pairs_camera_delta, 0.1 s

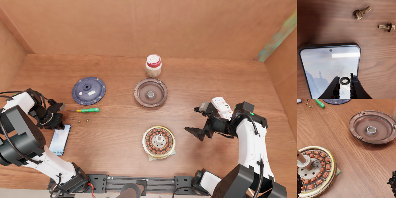R 184 84 683, -76 -13 63, 49 -75 44, 97. L -432 140 804, 14 55 83, 99 -4 -14, 10. Camera 825, 1 -48 -88

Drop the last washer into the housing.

R: position x=+0 y=+0 z=+0 rotation rx=-0.1 ry=+0.0 rz=+0.0 grip=+1 | L: position x=+65 y=-50 z=-13 rotation rx=+6.2 ry=-0.2 rz=+2.5 grip=-6
